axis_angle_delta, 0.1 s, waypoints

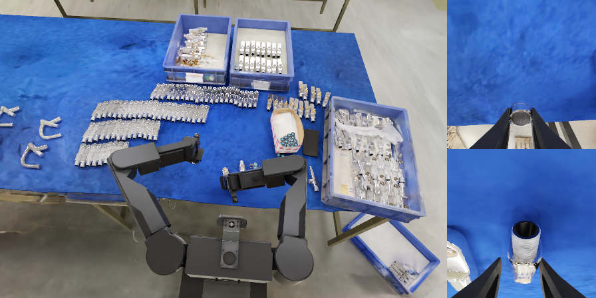R 407 13 28, 34 8 -94, -29 96 -2, 41. L 464 198 124, -1 1 -100, -11 -99 0, 22. Camera -111 19 1220, 52 3 -86, 7 -100 1

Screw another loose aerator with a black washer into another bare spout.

right position: -3.9 -0.4 -1.0; rotation: 0.44 -0.88 0.20 9.4; gripper: 4.2
left position: 0.7 -8.6 -2.9; rotation: -0.12 0.42 0.90 3.4; gripper: 1.2
